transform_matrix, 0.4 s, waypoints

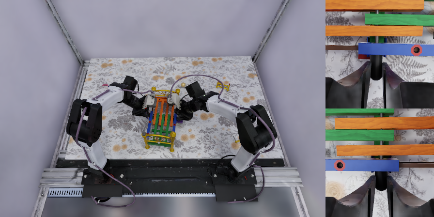R 287 -58 69, 7 65 -75, 99 -13 -1, 16. L 307 110 66, -8 -69 -72, -99 12 0, 15. Camera -180 10 949, 51 2 -86, 0 -100 -2
right matrix: 0.106 0.992 0.075 0.287 0.745 -0.128 0.655 -0.058 0.659 -0.014 -0.752 0.069; gripper: 0.016
left matrix: -0.088 -0.992 -0.084 0.307 -0.716 0.122 -0.688 0.110 0.693 -0.001 -0.721 0.066; gripper: 0.015

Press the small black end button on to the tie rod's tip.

right gripper: 0.031
left matrix: -0.089 -0.993 -0.082 0.307 -0.721 0.121 -0.682 0.110 0.687 -0.002 -0.726 0.066; gripper: 0.000
